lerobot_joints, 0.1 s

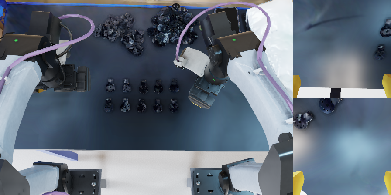R joints 14 86 63 -63 0 -46, 258 -168 106, 7 2 -100, 86 -51 5, 92. L joints -4 81 65 -69 0 -6, 247 210 128, 7 0 -100, 3 -100 1, 92. Camera 1 -4 854, 28 0 -96, -1 -100 0
{"right_j1.pos": 13.7, "right_j2.pos": 85.6, "right_j3.pos": 63.0, "right_j4.pos": -63.4, "right_j5.pos": 0.0, "right_j6.pos": -45.8, "right_grip.pos": 99, "left_j1.pos": -4.5, "left_j2.pos": 81.4, "left_j3.pos": 64.6, "left_j4.pos": -69.4, "left_j5.pos": -0.1, "left_j6.pos": -6.4, "left_grip.pos": 99}

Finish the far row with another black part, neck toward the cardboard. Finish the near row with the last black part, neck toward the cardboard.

{"right_j1.pos": 10.9, "right_j2.pos": 82.0, "right_j3.pos": 65.6, "right_j4.pos": -68.6, "right_j5.pos": 0.1, "right_j6.pos": -41.9, "right_grip.pos": 100, "left_j1.pos": -3.8, "left_j2.pos": 79.7, "left_j3.pos": 66.5, "left_j4.pos": -71.9, "left_j5.pos": -0.4, "left_j6.pos": -4.1, "left_grip.pos": 100}
